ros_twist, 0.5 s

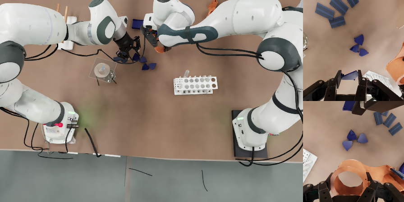R 391 -24 149, -2 -1 -100, 80 60 -2, 77. L 311 117 163, -20 -37 -90, 64 -75 17, 42. Camera -185 8 1154, 25 1 -97, 3 -100 -1

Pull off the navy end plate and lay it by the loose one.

right_twist: {linear: {x: 0.000, y: 0.000, z: 0.000}, angular: {x: 0.00, y: 0.00, z: 0.00}}
right_gripper: {position: 0.038}
left_twist: {linear: {x: -0.031, y: -0.030, z: -0.107}, angular: {x: 0.08, y: -0.02, z: -0.23}}
left_gripper: {position: 0.002}
